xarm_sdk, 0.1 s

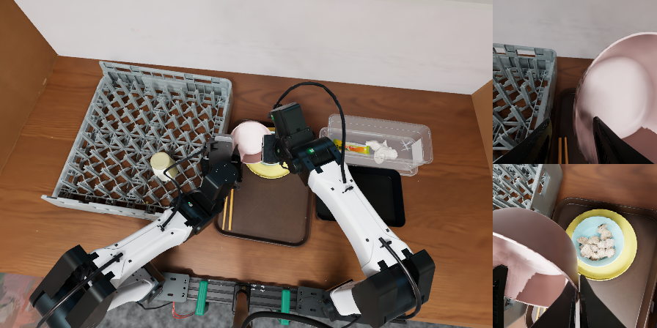R 374 -41 212, 47 27 -84, 21 -96 -19, 4. L 361 72 197, 92 -9 -37, -5 -99 11, 37. Camera 41 7 899, 37 2 -93, 10 -100 2
right.set_servo_cartesian([373.7, -40.6, 211.8, -167.3, -30.3, 5.7])
right.set_gripper_position(35)
left.set_servo_cartesian([361.1, 72.0, 196.8, 163.3, -67.2, 12.4])
left.set_gripper_position(348)

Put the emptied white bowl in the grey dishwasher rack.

right.set_gripper_position(0)
left.set_servo_cartesian([367.7, 69.1, 209.8, 160.9, -68.1, 14.2])
left.set_gripper_position(339)
